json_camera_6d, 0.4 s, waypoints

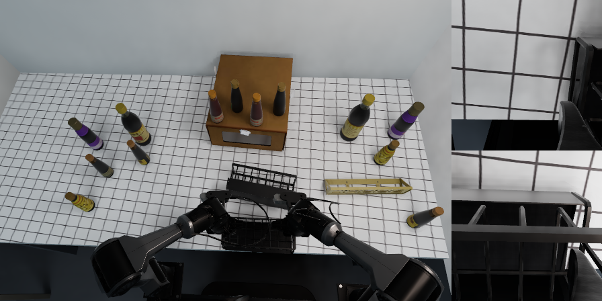R 214 249 907, 12 43 90, 99 1 -13, 24. L -16 248 933, 7 42 90, 100 0 -7, 23. Camera 1029, -10 -43 -90
{"right": {"position": [0.214, 0.249, 0.907], "rotation": [0.063, -0.905, 0.421, 0.991, 0.006, -0.135], "gripper": 0.024}, "left": {"position": [-0.016, 0.248, 0.933], "rotation": [0.031, -0.906, 0.423, 0.997, 0.001, -0.072], "gripper": 0.023}}

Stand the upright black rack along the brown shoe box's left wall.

{"right": {"position": [0.214, 0.217, 0.866], "rotation": [0.020, -0.969, 0.247, 0.995, -0.005, -0.102], "gripper": 0.024}, "left": {"position": [-0.014, 0.216, 0.890], "rotation": [0.088, -0.967, 0.239, 0.989, 0.056, -0.138], "gripper": 0.024}}
